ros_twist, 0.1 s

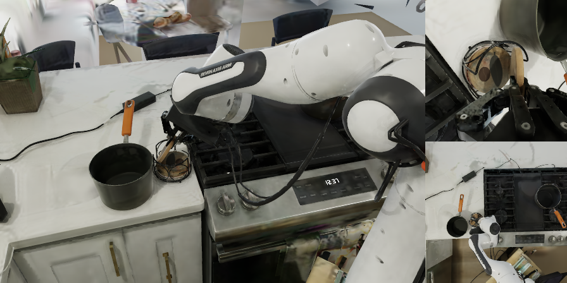R 605 -134 113, 47 18 -87, 81 31 50, 10. Camera 83 480 757, 41 -66 -62, -85 -53 1

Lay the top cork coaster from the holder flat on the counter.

twist: {linear: {x: 0.000, y: 0.000, z: 0.000}, angular: {x: 0.00, y: 0.00, z: 0.00}}
gripper: {position: 0.000}
